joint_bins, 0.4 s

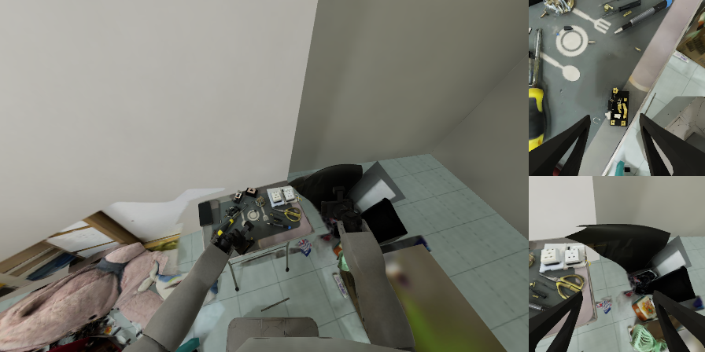R joints 6 -7 0 98 0 -39 0, 599 -274 247, 80 -6 -60, 2 -99 12, 89. L joints -3 24 -25 -86 -4 40 26, 480 146 79, 37 -32 -87, -68 -74 -2, 63. Torso joints -240. Base. Camera 160 59 970, 64 -1 -77, -1 -100 1

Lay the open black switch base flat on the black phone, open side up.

128 128 128 128 128 128 128 253 132 129 121 137 127 121 134 177 128 128 128 128
